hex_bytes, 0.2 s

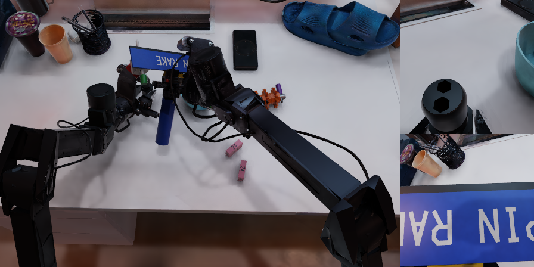R -78 653 469, -56 53 63, 80 53 27, 34. L -164 808 551, 45 41 79, 87 -3 -49, 31. Camera 843, -2 89 46, 100 3 0

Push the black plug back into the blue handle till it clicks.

800800800800800800BC475D7C96B47467287D0C46
